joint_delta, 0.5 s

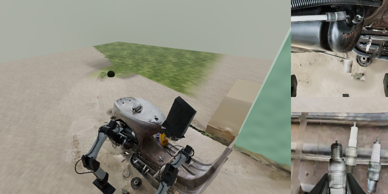R joints -5 145 130 -43 -3 1, 614 -278 59, 52 0 -85, -8 -100 -5, 20. L joints 13 76 98 -84 7 12, 272 273 309, 48 -1 -88, -1 -100 1, 98. Camera -298 -414 1273, 71 48 -51, 56 -83 0

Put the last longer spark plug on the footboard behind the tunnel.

R508553499554477516485
